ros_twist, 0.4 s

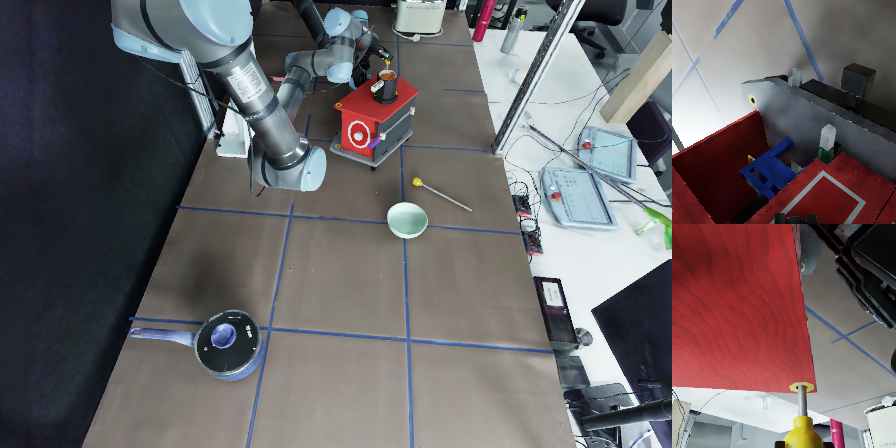R 506 127 303, 57 53 -62, -69 73 -1, 28. L 429 74 162, 13 -82 -56, 44 55 -71, 16. Camera 404 -1125 1024, -3 57 -82, 100 7 1

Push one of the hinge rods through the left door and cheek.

right_twist: {linear: {x: -0.001, y: 0.001, z: -0.013}, angular: {x: 0.00, y: 0.00, z: 0.00}}
right_gripper: {position: 0.000}
left_twist: {linear: {x: -0.001, y: 0.000, z: -0.001}, angular: {x: 0.00, y: 0.00, z: 0.00}}
left_gripper: {position: 0.000}
